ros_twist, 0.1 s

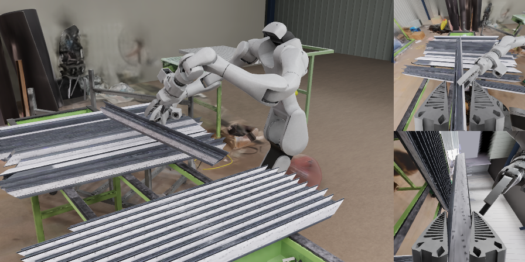R 612 17 347, 48 87 -8, 8 4 100, 75. L 610 48 430, 28 -65 -71, -94 -35 -5, 77. Camera 1019 1682 955, -33 -88 -34, -94 35 0

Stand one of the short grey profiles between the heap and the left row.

right_twist: {linear: {x: 0.003, y: 0.004, z: 0.007}, angular: {x: 0.00, y: 0.00, z: 0.00}}
right_gripper: {position: 0.035}
left_twist: {linear: {x: 0.006, y: 0.007, z: -0.146}, angular: {x: 0.00, y: 0.00, z: 0.00}}
left_gripper: {position: 0.078}
